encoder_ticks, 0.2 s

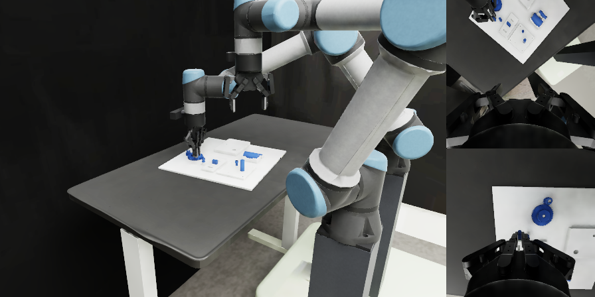R joints -155 -50 77 -116 -90 17, 595 180 65, -1 0 -100, 15 -99 0, 9. L joints -203 -116 117 -89 -90 19, 326 254 288, -4 1 -100, -67 -74 2, 85. Camera -154 1055 527, 54 -76 -37, -81 -58 0
289,1478,2921,724,1024,2238,9,-264,732,3379,1035,1019,2262,85

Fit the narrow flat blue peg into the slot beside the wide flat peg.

297,1450,2971,699,1025,2246,0,-264,732,3379,1035,1019,2262,85
